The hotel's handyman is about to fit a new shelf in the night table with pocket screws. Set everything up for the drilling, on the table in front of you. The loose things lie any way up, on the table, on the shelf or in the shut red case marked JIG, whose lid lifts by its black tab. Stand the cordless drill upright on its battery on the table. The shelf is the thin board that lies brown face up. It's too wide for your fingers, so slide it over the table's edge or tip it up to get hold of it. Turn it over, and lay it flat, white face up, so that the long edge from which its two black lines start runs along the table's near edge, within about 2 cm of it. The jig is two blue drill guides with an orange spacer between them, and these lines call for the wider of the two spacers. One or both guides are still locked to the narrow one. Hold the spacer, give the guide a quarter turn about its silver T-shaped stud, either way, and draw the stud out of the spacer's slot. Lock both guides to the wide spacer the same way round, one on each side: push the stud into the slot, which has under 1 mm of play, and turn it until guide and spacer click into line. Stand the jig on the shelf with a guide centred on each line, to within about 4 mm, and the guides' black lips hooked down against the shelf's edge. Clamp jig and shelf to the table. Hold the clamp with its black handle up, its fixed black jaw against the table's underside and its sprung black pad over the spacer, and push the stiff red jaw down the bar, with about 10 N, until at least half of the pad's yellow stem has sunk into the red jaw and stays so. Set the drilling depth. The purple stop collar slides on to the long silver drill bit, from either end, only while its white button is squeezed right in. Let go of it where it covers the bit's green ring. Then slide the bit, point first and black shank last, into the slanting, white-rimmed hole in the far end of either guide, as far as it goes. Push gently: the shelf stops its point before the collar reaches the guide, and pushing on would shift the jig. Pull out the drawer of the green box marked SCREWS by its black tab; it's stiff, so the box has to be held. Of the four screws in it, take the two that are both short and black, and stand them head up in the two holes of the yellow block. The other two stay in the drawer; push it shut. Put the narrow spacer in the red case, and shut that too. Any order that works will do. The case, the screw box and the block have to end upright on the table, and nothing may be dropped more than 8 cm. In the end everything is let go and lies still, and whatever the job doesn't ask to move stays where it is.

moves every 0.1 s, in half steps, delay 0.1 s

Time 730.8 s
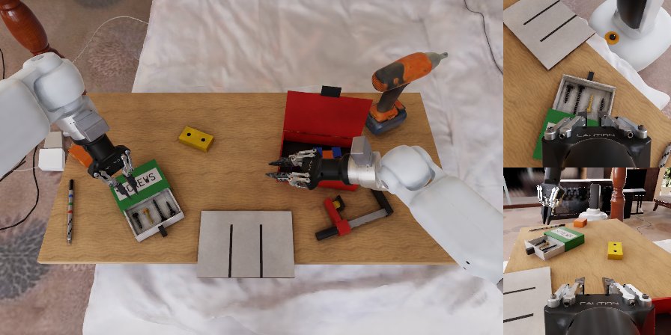C561 R508695363413543524527501596030e613643264 L430696342522593469428494431017e389599282

R496504498 L492516495501520510500
R496502498 L496514494500514506500
R496502498 L494516494498514506500e523488512
L498518496498514506500e527484514
L494514498500512506500
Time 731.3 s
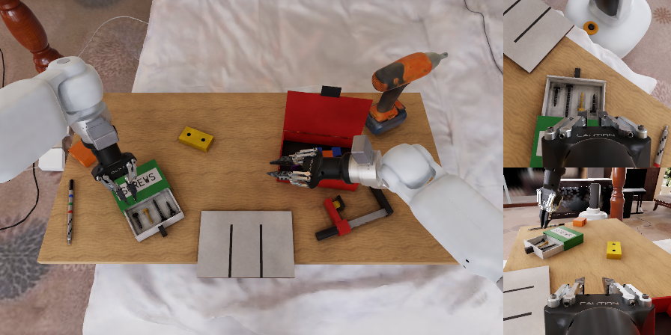C561 R507695363413543523526501597030e613643265 L429700340510594466419488443017e394597285

L492512499500512506500
L496512496500512504500
L500508498500506502500
L500504498e512490505
Le512490503
